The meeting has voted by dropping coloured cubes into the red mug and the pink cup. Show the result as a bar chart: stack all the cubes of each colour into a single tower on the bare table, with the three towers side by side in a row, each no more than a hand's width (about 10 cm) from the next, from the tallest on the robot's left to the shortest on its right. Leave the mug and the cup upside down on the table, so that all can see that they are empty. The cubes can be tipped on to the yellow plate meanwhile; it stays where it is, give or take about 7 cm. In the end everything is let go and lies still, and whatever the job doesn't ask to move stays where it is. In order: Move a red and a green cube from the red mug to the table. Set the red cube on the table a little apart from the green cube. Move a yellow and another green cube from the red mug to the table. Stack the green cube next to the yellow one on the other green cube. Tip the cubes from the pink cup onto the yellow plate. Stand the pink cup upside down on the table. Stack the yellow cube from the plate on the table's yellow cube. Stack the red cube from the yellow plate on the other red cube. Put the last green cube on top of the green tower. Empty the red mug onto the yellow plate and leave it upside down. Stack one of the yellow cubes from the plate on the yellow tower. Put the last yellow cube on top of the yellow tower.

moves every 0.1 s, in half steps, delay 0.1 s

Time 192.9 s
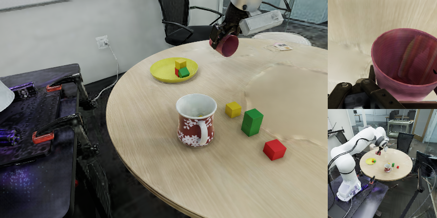C539 R544578430479589541412501453068e466464348

R522576490485506496490
R518572490488506496490
R516566491489508498490
R516562491491508497490
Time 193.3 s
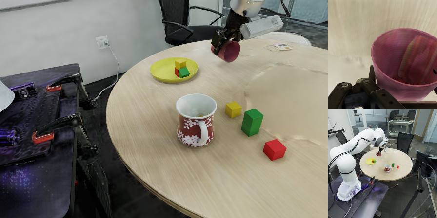C539 R545583430480591537412500452068e466468351

R514560493491508497490
R514560493489506495490
R513560494489506495490
R514556495492506496490
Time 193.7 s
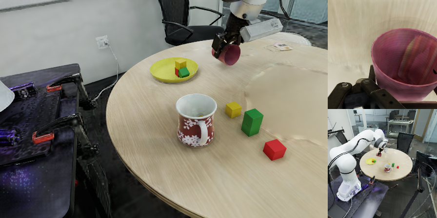C539 R546585429481592535412500453068e466470353

R512550496493508497490
R511546495495508496490
R511544492495508496490
R510542493495508496490
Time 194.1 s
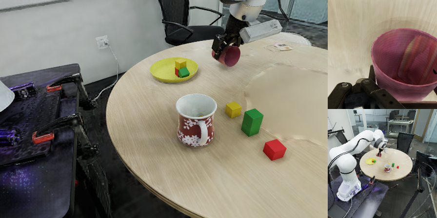C539 R546587430481592534412500452068e466471354

R510542493496508498490
R509538496496506498490
R507528500
R507514503
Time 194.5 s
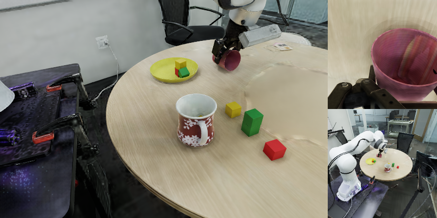C539 R547591428483593532411499455068e466473354

R503500505
hold
hold
hold
